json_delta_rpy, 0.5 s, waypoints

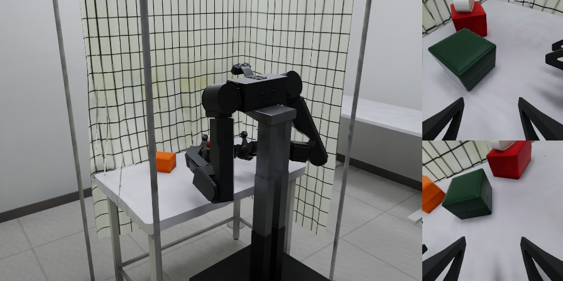R 221 -88 96, 87 2 -50, -16 -93 -33, 68. L 274 49 98, 42 -74 -52, -87 -50 1, 69. Camera -1073 1159 834, 72 -61 -34, -64 -76 0

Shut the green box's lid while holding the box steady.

{"right": {"position": {"x": -0.1, "y": 0.1, "z": -0.7}, "rotation": {"roll": -0.6, "pitch": 0.2, "yaw": 0.3}, "grip": 0.70}, "left": {"position": {"x": -6.6, "y": 7.2, "z": 3.3}, "rotation": {"roll": 0.6, "pitch": 0.0, "yaw": 0.3}, "grip": 0.70}}
